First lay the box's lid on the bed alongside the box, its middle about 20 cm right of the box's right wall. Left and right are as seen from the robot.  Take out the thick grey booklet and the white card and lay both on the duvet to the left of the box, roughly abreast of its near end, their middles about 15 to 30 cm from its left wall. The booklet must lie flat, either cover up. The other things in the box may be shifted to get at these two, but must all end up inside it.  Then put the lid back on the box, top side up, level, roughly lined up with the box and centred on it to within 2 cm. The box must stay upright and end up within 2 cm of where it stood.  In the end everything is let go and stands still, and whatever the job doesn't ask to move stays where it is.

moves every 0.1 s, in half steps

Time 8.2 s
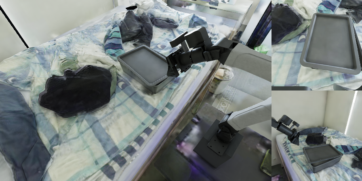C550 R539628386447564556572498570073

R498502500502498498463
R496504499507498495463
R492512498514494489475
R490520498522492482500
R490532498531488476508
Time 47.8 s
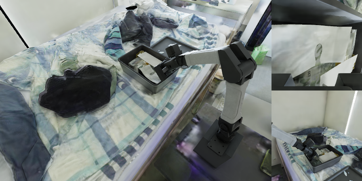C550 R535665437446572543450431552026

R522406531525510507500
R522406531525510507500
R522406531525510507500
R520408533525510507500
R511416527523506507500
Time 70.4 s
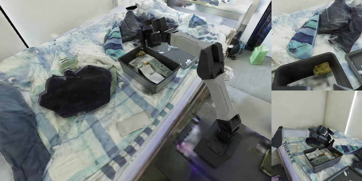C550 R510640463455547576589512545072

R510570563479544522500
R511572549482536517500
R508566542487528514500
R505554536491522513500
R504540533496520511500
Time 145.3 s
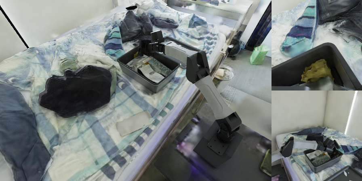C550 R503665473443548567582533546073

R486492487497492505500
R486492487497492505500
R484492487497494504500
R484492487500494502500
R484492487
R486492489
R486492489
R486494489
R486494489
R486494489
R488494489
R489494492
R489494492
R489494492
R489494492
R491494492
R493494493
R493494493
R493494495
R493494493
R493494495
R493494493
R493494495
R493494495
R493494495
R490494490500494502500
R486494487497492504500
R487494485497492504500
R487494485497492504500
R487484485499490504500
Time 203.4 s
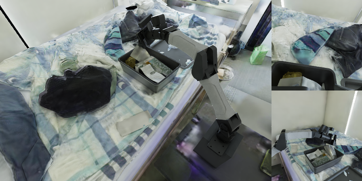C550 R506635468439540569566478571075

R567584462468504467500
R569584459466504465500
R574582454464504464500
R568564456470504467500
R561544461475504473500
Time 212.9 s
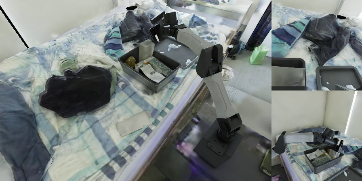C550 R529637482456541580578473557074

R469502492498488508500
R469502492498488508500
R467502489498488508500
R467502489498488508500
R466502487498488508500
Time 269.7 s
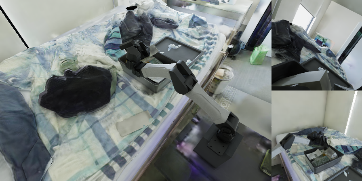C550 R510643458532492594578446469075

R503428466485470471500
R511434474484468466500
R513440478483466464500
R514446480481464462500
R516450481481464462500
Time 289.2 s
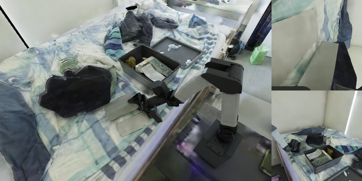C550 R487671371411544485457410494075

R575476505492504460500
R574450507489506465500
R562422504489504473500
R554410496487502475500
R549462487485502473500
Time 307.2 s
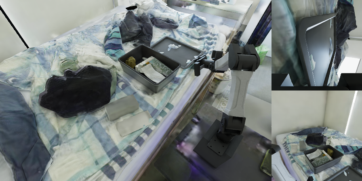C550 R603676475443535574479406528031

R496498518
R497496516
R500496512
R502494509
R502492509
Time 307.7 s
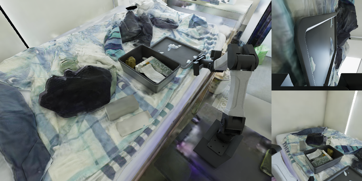C550 R602677476443536574479407529031

R502492509
R502492509
R503494507
R503494505
R501496504
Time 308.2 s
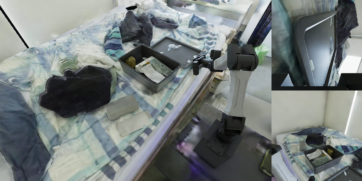C550 R602677476444536575480407530031

R501494504
R502494502
R500494502
R500494502
R500494502
R500496500
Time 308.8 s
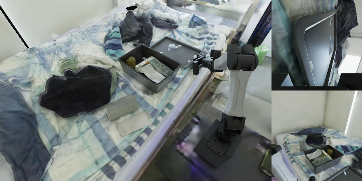C550 R603676477445536575480407530031

hold
hold
hold
hold
R498500500500498500469
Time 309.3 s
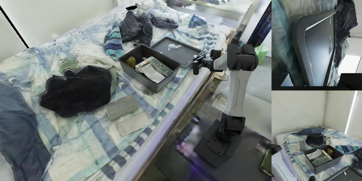C550 R603676477445535576480406529024

R500498500500498500469
R498498498500498500483
R501502496498498502491
R501492496500498502491
R501482496501498504491
R501458496507498507491
R499432496512498511491
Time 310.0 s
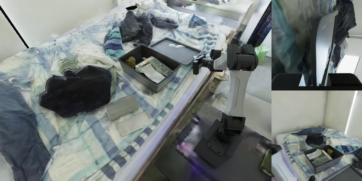C550 R602675477444534576480406528009

R495398495523498517491
R493362493533498521491
R493326495544498525491
R494340501541496518491
R494324501547496520491
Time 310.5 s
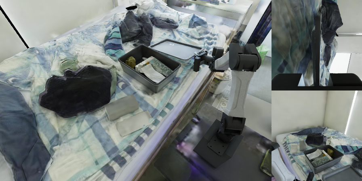C550 R601664476442521579492402520010

R495318497551496520490
R495346493544498517490
R494328491549498518490
R496354489540498512490
R498376489535498507490
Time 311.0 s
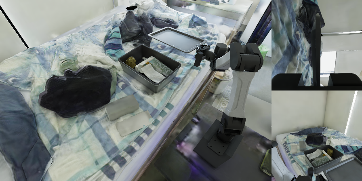C550 R600649477442504581503400507010

R502398488528498503490
R500416488524498501490
R500422488520498500490
R500424488521498498490
R500428490521498498490
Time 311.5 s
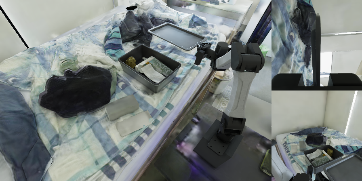C550 R600643477441499581504400502010

R499442494519498498490
R503468496511500498490
R504498501
R505516503
R505520503494502501490
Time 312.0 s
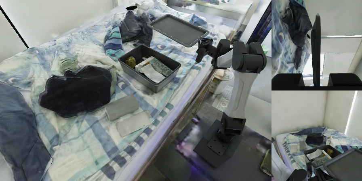C550 R599635476440492579503400493010

R505520503494502501490
R505518503494502501490
R504518503
R502518502
R502516502
R500512502
R500510502
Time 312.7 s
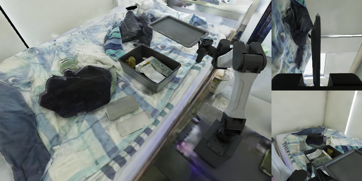C550 R600636476440494580503400495010

R500508500
R502508500
R502506500
R493506493
R485508485
R464506464
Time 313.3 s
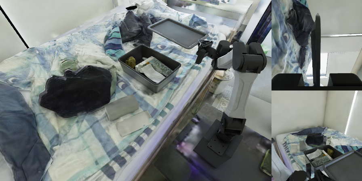C550 R600639475440495580504400497010

R449490449505500497490
R446466453511498496490
R439434449520498494490
R439414447526498493490
R439418439526502493490
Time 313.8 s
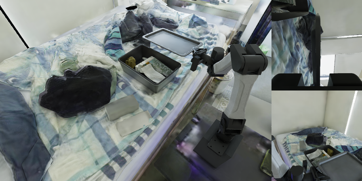C550 R589647463439503579504400506010

R454426456526502493490
R454436456524502494490
R454444452522502494490
R447446440519504496490
R458440455519502496490
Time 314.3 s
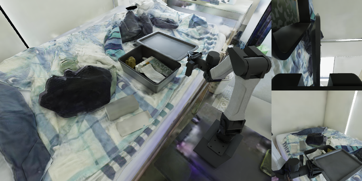C550 R579647454439504579501400506010

R452434456521500496490
R452436452523502496490
R449444441521504496490
R460448455521504498490
R456448457519502498490
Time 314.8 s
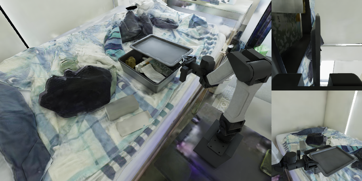C550 R566646442437505577498400505010

R456446455521504498490
R454446444520506500490
R445454440520504500490
R444458442520504500490
R455458450520504502490
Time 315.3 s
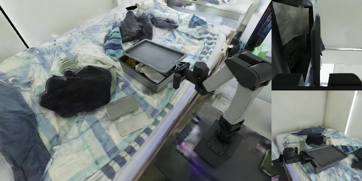C550 R554648431436508576494400505010

R476454469520508504490
R486448477522508504490
R487448481521508506490
R486450479521506506490
R482450478521504506490
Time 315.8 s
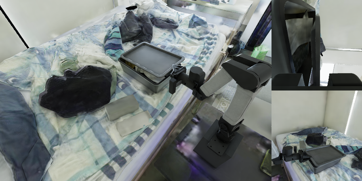C550 R550649425438508578492400504010

R483452482519502508490
R489452486519502508490
R490454488517502507490
R488458487517502507490
R486460487517502507490
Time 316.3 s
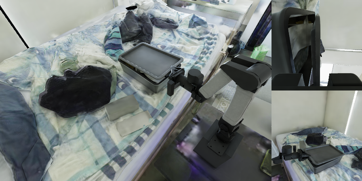C550 R547649422438507578492400503010

R488458489517502507490
R493460495515502507490
R498464498513502505490
R500466500513502505490
R498466500513500505490
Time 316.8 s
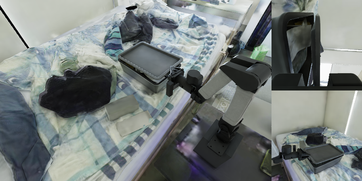C550 R547648421439506579493400501010

R498466500513500505490
R496468499511500506490
R496474497509500504490
R498482498505500503490
R498488500
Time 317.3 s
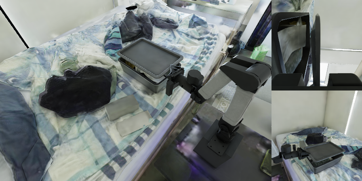C550 R546645421439501579494400497010

R500492500
R500494500
R500494500
hold
hold
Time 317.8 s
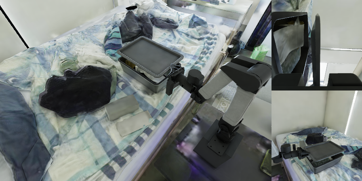C550 R546643421439499579495400495010

hold
R500506502
R500506502
R500504502
R500506502
R500504502
R500510500
R498516500496498499490
R498524498495498497490
R498532498493498496490
R499538496491498496490
R499540496491498496490
R499542496491498496490
R499544496491498496490
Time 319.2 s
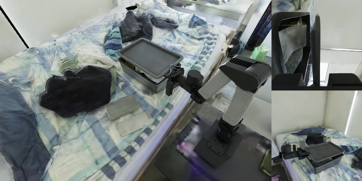C550 R546646421439502579494400497010

R499544494491498496490
R499540494491496496490
R499530494495496497490
R499524494
R499524494
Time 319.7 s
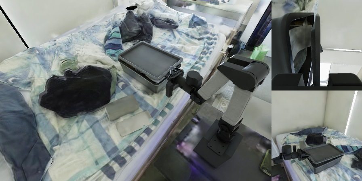C550 R546649421439505579492400500010

R499522494
R501518494
R501516494
R499514496
R496508497
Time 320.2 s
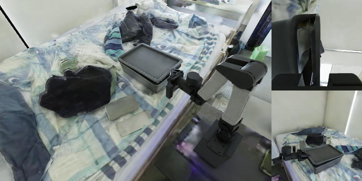C550 R546651421438506578491400501010

hold
hold
hold
hold
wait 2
R502500500492502498518
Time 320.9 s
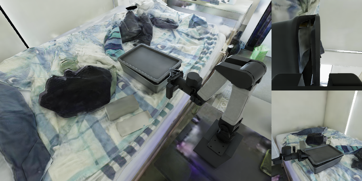C550 R546651420437506578491400501010

R502502500487502493518
R502502500474502487517
R502514502462502478500
R502530502449504469500
R504552499440504464500
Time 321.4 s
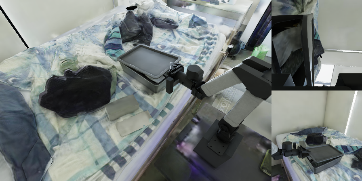C550 R545643422438512577490401507028

R514574489433504456500
R523588476430502451500
R536586460436502455500
R547576450443502458500
R555542440454502466500
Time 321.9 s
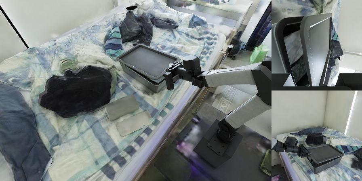C550 R546647420443541571474409532028

R558508436463502472500
R555460438470500478500
R555436438472500478500
R556434434468500475500
R559442428465500473500
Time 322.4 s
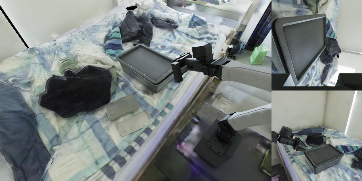C550 R552626414444544570473410535028

R551496437463500472500
R543542447463500472500
R537576456465500473500
R532578463467500473500
R527564469474500478500
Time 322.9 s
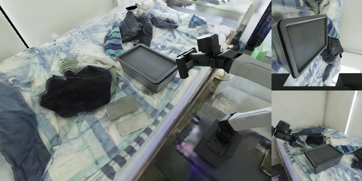C550 R555621410446551567469414541028

R524556472477500481500
R521548476481500484500
R518542479483500484500
R516534483486500487500
R511526486490500490500
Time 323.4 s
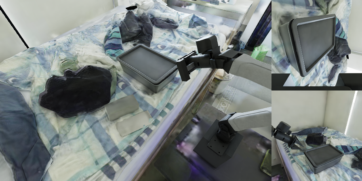C550 R557626407449558563464419546028

R508518491493500495500
R505510495
R502504498
hold
hold
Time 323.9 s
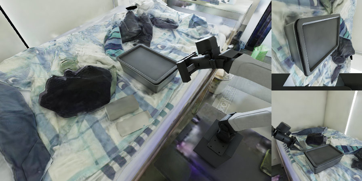C550 R558628406450561561462421548028

hold
hold
hold
hold
hold
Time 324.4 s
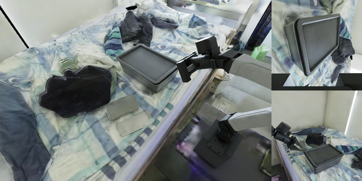C550 R558628406450561561462421548028

hold
hold
hold
hold
hold
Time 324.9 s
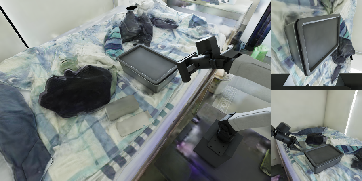C550 R558628406450561561462421548028

done
